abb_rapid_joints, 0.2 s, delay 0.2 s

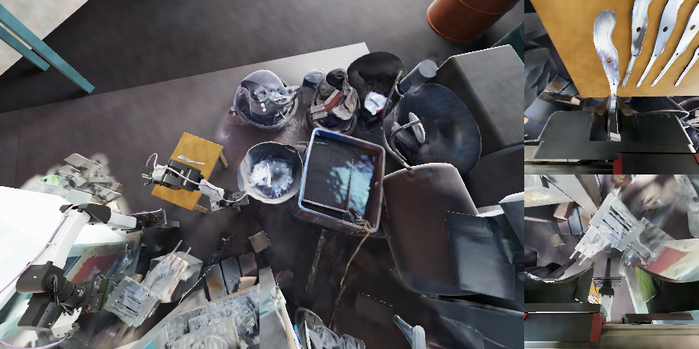R joints -10 86 111 -87 -4 -9, 276 -273 589, 48 -1 -88, -1 -100 0, 87. L joints -121 111 63 -40 2 4, -157 -24 258, -5 -2 -100, -82 57 3, 11. Camera 221 358 1477, -26 7 -96, 24 97 1
T_ROB_R: MoveAbsJ [-10.2,85.5,111.1,-87.4,-4.5,-8.9], vmax, fine, tool0;
T_ROB_R: g_MoveTo 86.8;
T_ROB_L: MoveAbsJ [-121.0,110.6,63.2,-39.9,1.6,3.6], vmax, fine, tool0;
T_ROB_L: g_MoveTo 10.8;

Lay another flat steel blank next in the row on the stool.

T_ROB_R: g_MoveTo 87.0;
T_ROB_L: MoveAbsJ [-121.9,115.9,62.4,-29.3,1.0,9.3], vmax, fine, tool0;
T_ROB_L: g_MoveTo 0.0;
